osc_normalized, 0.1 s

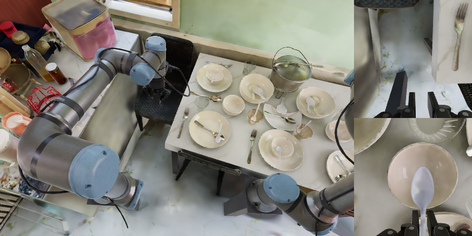R 325 -830 144, -19 5 -98, -27 -96 0, 14. L 375 149 233, -14 4 -99, -27 -96 0, 19. Camera -177 30 1049, 49 2 -87, 5 -100 0

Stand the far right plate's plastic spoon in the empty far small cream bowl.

[0.006, -0.005, -0.073, 0.044, 0.173, 0.006, 0.99, 0.000, 0.000, 0.000, 0.000, 0.000, 0.000, 0.57]
